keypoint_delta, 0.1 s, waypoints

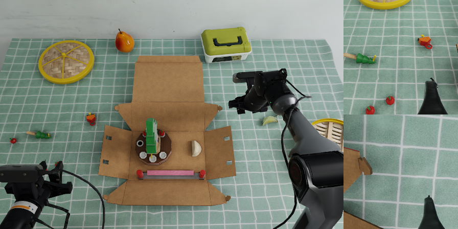R 250 763 428, 1 98 18, 100 -2 8, 42. L -303 647 199, 0 52 85, 100 0 0, 35. Camera 851, 0 88 47, 100 0 0

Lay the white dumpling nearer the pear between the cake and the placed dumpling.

R531504510497501497506500497 L498500501508501498499500499
